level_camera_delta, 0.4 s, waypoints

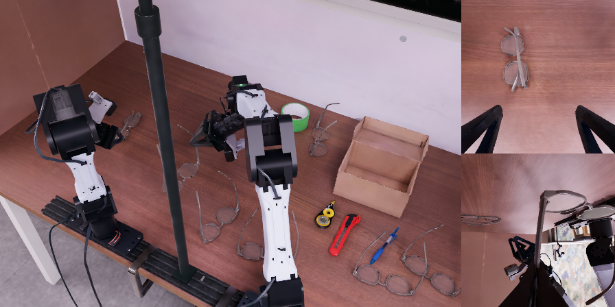R -101 868 882, -80 60 1, -5 -5 -100, 3. L -356 927 981, 37 73 58, 86 -2 -51, 76. Camera 1021, 0 72 70, 100 0 0

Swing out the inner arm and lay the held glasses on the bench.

R483541498488495500497 L474524509498482500500
